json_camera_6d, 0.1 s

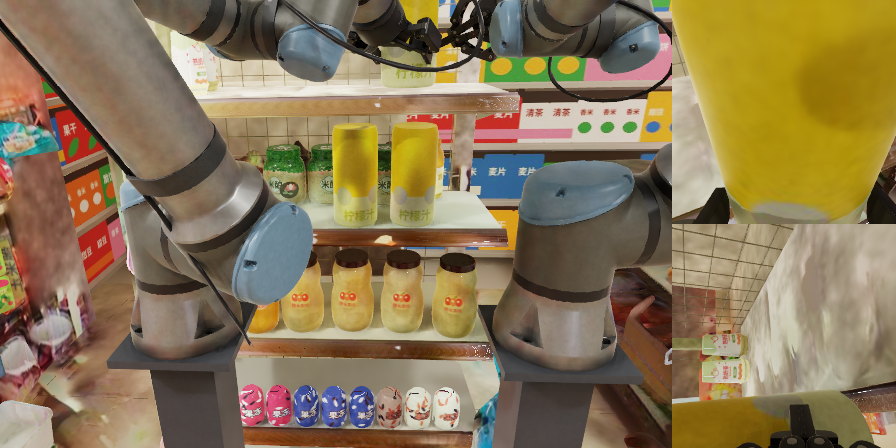R 188 -321 857, -76 20 62, 40 89 22, 0. L 117 -283 831, 42 17 89, 88 15 -45, 88. Camera 380, -2 -93 -36
{"right": {"position": [0.188, -0.321, 0.857], "rotation": [0.505, -0.412, 0.758, 0.401, 0.890, 0.216], "gripper": 0.000}, "left": {"position": [0.117, -0.283, 0.831], "rotation": [0.206, -0.975, 0.087, 0.883, 0.147, -0.445], "gripper": 0.088}}

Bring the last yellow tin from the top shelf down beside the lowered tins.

{"right": {"position": [0.194, -0.314, 0.841], "rotation": [0.500, -0.411, 0.762, 0.400, 0.890, 0.218], "gripper": 0.000}, "left": {"position": [0.126, -0.280, 0.816], "rotation": [0.203, -0.976, 0.084, 0.881, 0.144, -0.450], "gripper": 0.048}}
